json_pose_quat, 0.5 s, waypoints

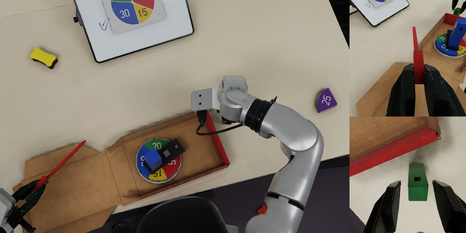R 303 -193 55, -2 0 -100, 95 -30 -1, 37. L 231 255 166, 56 -76 -34, -80 -60 1, 10. Camera 63 10 929, 29 -8 -95, -27 -96 0
{"right": {"position": [0.303, -0.193, 0.055], "rotation": [0.003, -0.805, -0.593, 0.008], "gripper": 0.037}, "left": {"position": [0.231, 0.255, 0.166], "rotation": [0.261, 0.733, -0.363, 0.512], "gripper": 0.010}}

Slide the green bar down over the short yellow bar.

{"right": {"position": [0.303, -0.194, 0.068], "rotation": [0.003, -0.806, -0.592, 0.009], "gripper": 0.038}, "left": {"rotation": [0.262, 0.733, -0.363, 0.513], "gripper": 0.000}}
